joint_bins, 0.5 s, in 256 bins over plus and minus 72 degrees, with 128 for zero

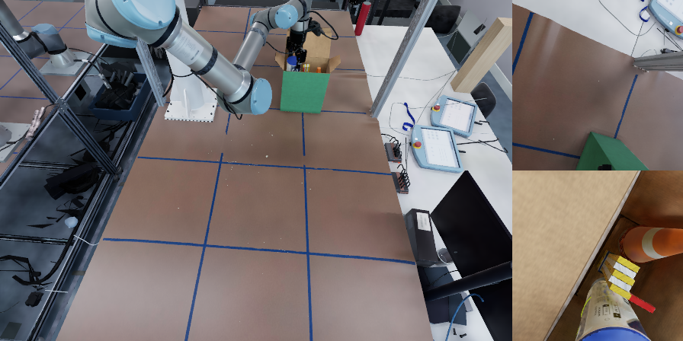R joints 39 -23 81 -110 116 32, 525 38 253, -1 1 -100, 47 -88 -1, 75. L joints -74 -154 -63 -83 -149 -53, 784 214 419, 0 -29 -96, 33 -90 28, 1. Camera 421 -1128 995, -4 57 -82, 100 7 0

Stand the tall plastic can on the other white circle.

127 127 127 130 127 128 255 128 128 128 128 128 128 2
